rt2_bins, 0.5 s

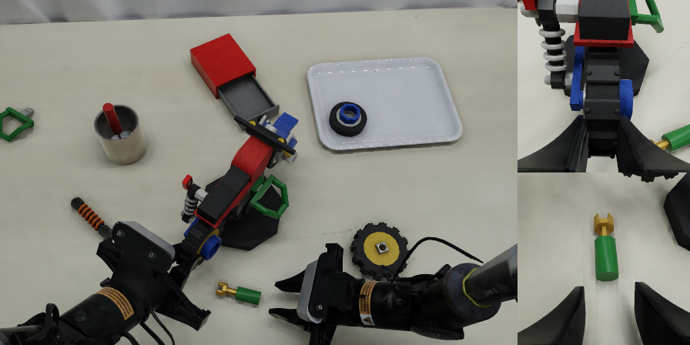R 162 -47 35, 22 75 -63, 96 -28 0, 34. L 209 89 92, 63 -49 -60, -61 -79 0, 21. Camera -6 20 737, 47 -5 -88, -4 -100 4

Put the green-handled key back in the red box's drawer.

0 130 138 124 128 128 129 167 128 128 128 128 128 128 255
